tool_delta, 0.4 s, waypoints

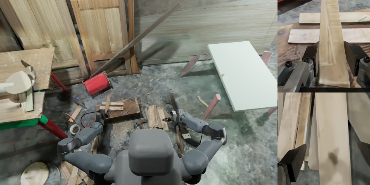R 259 1527 639, -42 84 33, 90 38 21, 77. L -329 1459 710, 8 57 81, 100 -4 -7, 35. Camera 1604, -1 85 53, 100 1 0

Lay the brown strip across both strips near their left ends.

R492510502500499500501 L504487503500500500465
